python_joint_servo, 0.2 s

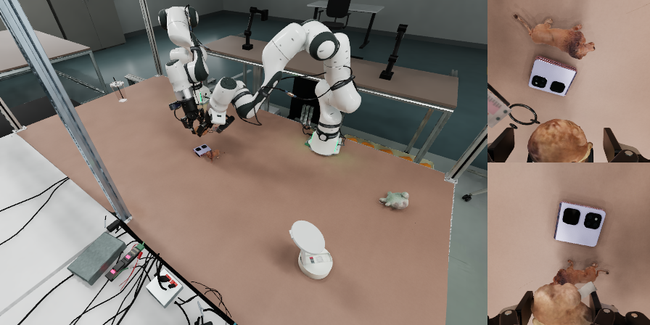R joints 40 21 5 -109 17 144 125, 461 -15 178, 1 31 -95, -100 4 0, 62. L joints -26 18 -21 -118 -31 156 -114, 456 22 181, 5 -51 -86, 99 11 0, 89. Camera 1178 814 892, -60 -44 -66, -59 81 0
right.servo_j([0.696, 0.367, 0.091, -1.898, 0.291, 2.509, 2.182])
right.gripper.move(0.062)
left.servo_j([-0.458, 0.323, -0.360, -2.066, -0.545, 2.722, -1.985])
left.gripper.move(0.089)

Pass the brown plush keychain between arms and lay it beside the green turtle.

right.gripper.move(0.023)
left.servo_j([-0.458, 0.323, -0.361, -2.065, -0.537, 2.722, -1.989])
left.gripper.move(0.085)
